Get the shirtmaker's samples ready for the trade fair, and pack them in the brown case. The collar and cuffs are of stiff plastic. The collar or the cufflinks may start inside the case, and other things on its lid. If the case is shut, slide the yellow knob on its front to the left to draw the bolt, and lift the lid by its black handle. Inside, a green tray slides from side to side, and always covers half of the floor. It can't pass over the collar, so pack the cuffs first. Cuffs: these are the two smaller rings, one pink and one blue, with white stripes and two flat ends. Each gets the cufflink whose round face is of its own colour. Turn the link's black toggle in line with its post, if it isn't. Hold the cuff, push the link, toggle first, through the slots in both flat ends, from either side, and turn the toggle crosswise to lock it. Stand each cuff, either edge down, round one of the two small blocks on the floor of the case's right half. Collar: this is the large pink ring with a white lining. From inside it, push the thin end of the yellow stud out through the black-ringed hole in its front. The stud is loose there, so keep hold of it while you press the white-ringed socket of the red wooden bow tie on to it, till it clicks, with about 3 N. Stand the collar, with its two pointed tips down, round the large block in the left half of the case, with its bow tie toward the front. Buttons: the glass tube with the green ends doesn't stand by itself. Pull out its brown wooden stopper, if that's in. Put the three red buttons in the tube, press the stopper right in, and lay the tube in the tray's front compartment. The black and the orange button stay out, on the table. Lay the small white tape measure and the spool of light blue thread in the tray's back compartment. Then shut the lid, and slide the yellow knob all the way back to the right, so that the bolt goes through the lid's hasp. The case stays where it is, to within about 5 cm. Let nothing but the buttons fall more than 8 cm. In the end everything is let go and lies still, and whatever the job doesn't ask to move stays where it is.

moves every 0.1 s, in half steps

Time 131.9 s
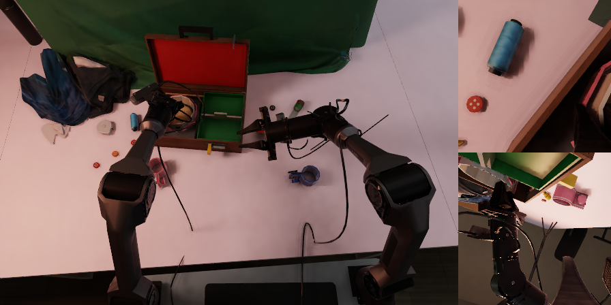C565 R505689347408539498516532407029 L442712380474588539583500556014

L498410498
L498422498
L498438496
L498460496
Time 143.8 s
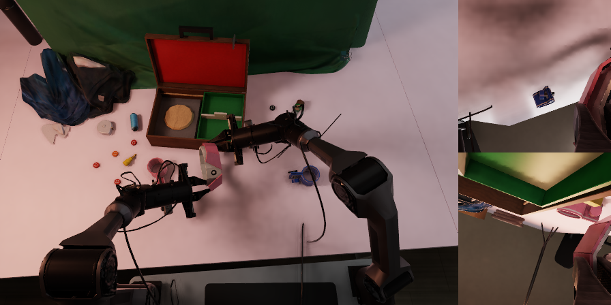C565 R483699348408540496517530406009 L485707320574558534483467593013

R500494494
R500494496
R500494496
R500494496
R500494496
R500494496
R500494496
R500494496
R500494496
R500496496
R500496496
R500496496
R500496496
R500496496
R500496496
R500496496500498500504 L500500500500498502520
R500496496 L500500500500498502520
L500498500500498500514
R502500506 L508490497
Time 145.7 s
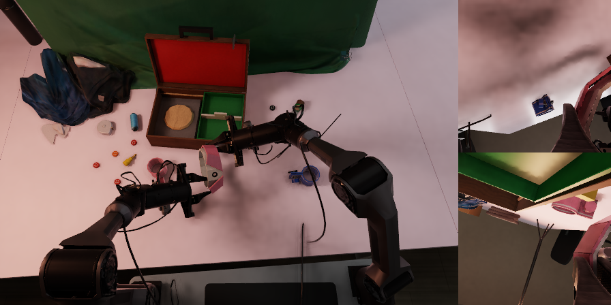C565 R483699346408539493519530406009 L483709321571561536483466592031

R501500510 L510488495499502492500
R501500510 L510488495499502492500
R501500510 L512488495499502492500
R501500510 L512488495499502492500
R501500510 L512488495499502492500
R501500510 L503480490499502492500
R501500510 L493472485499502492500
R502500506 L474460478498502494500
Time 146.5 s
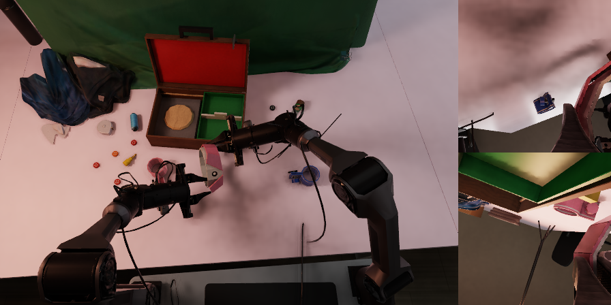C565 R483699347408539495519530407009 L481707320571561535484465592031

R500500504 L460452473
L458458473500510504500
L462464477503518512500
R500498498506498498500 L465472485507524519500
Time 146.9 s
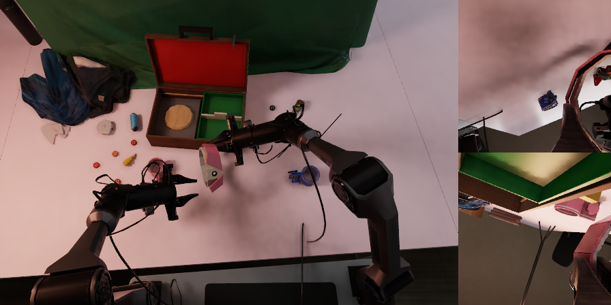C565 R483699347408540495518531407009 L473702317569564533492462592031

R500496494512492495500 L467476490508528523500
R499494486525484492500 L467478490508530527500
R495492480533476488500 L467480490508530527500
R494492475539472487500 L467480490508530527500
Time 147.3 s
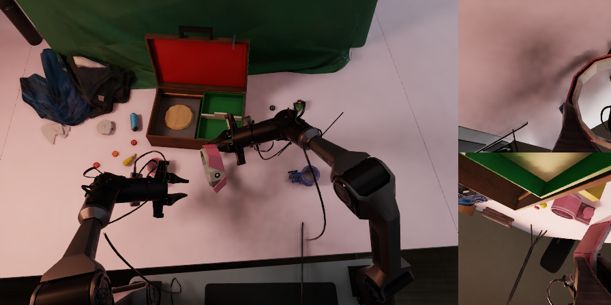C565 R483697346411545493527540413009 L467700316562574526514457589031

R494494471539470485500 L465480489510530527500
R494498469539470485500 L465480491510530529500
R494500469541468485500 L465480491510532529500
R494500469541468485500 L473484492508526525500
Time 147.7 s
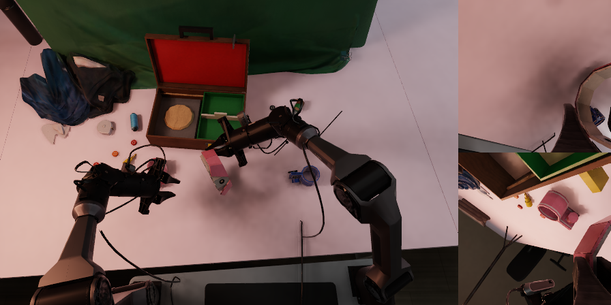C565 R483697342416554490544555429009 L460698316553582521536456582031

R494500471541468485500 L478486492507520519500
R494502471541470485500 L490488493503512508500
R496504474541470485500 L498490494500506502500
R496506476541470485500 L504490494
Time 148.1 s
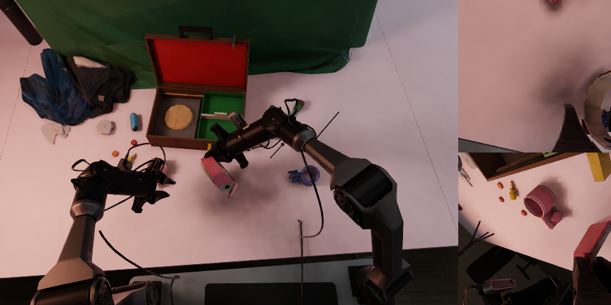C565 R482697337423563488560563450009 L458697315548585520544457579031

R496506478543470487500 L506490494
R493506479543470487500 L506490496
R493508479543470487500 L506490496
R495512480543470485500 L506490496
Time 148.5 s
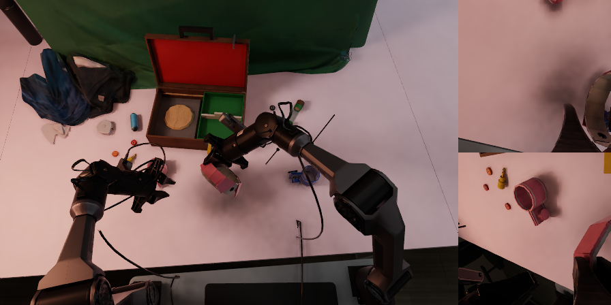C565 R482697333430571490571566475009 L457697316548586520544457579031

R495512480543470485500 L506492494
R495514480543470485500 L506492494
R497516480543470485500 L504492496
R498520478543470485500 L504494498
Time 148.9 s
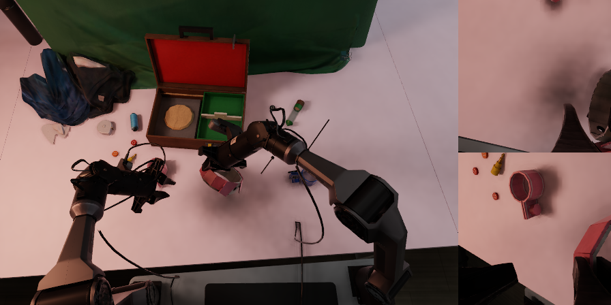C565 R481698330437578496578563502009 L458697315548586519545457579031

R500524478543470483500 L504494498
R499524480543470483500 L504494498
R499526480543470485500 L504494498
R497526480543470485500 L504494498
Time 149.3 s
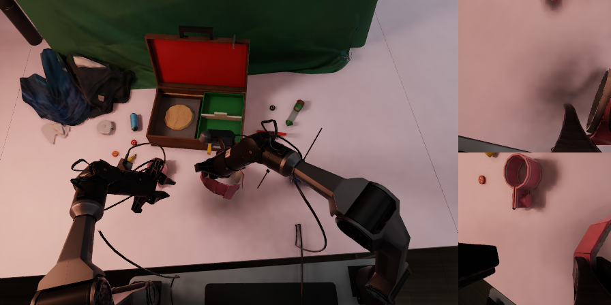C565 R481701326444583503580553528009 L458697315548585519545457579031

R497526482543470485500 L504494498
R497526482543470485500 L502496498
R497526482545470485500
R497526482545468485500
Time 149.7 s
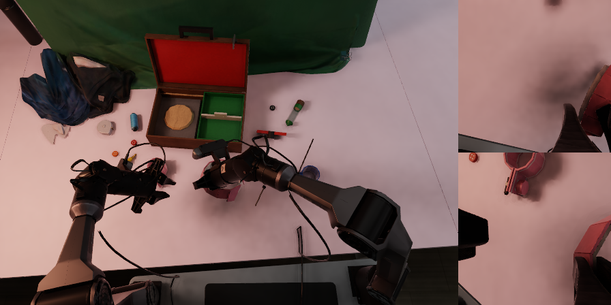C565 R481705322450586513578538550009 L458696315549585519545457578031

R495526482545468485500
R495526484543468485500
R495528484543468485500
R495530484543470487500
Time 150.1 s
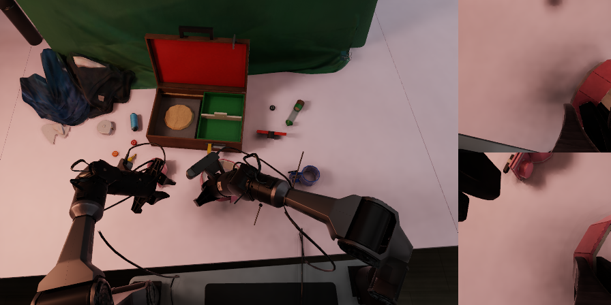C565 R481709319455586524570518569009 L458696315549585519545457578031

R495534482541470487500
R493536487531478492500
R493534491520486497500
R494532496510490499500
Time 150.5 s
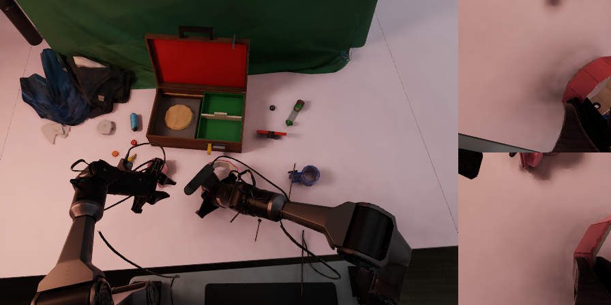C565 R480713317455583533563504577009 L458696315549585519545457579031

R496536496506492498500
R496536494506492496500
R498530494504494498500
R496530494502494498500
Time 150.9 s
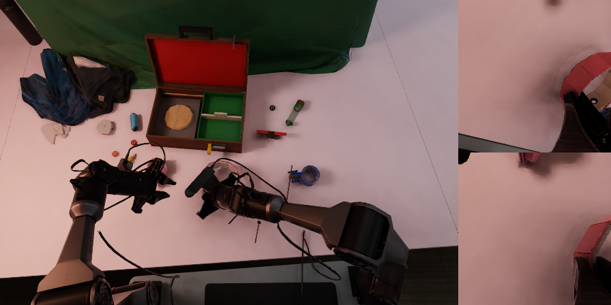C565 R480716317455583534563502578009 L458696315549585519545457579031

R496530494
R498534494502494498500
R498530494502494498500
R498524494
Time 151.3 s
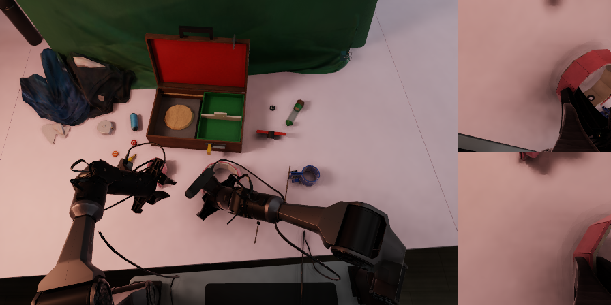C565 R480718317455583534562502578009 L458696315549585519545457579031

R498518494
R498516494
R498518494
R498518494
R498516494
R498516494
R498518494
R498518494
R498518494
R498516494
R498516494
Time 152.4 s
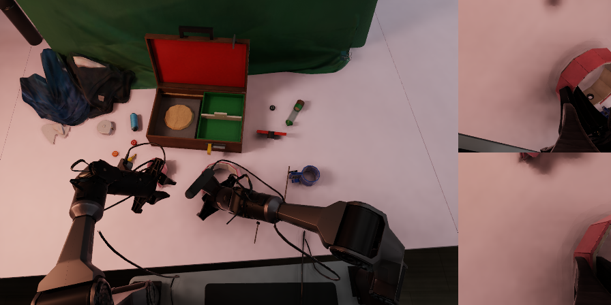C565 R480719317455583534562502578009 L458696315549585519545457579031

R500514494
R500512494
R498512494
R498510494
R498510494
R498510494
R498510494
R498510494
R498510496
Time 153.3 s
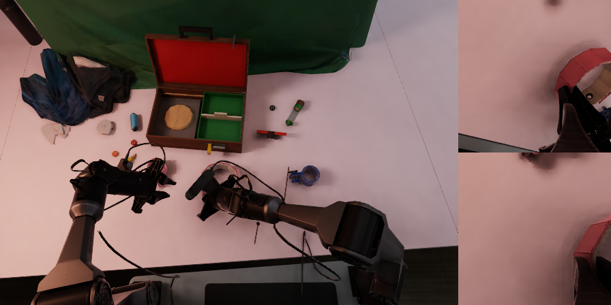C565 R480719317455583534561501579009 L458696315549585519545457579031

R500508496
R500506498
R500504498
hold
hold
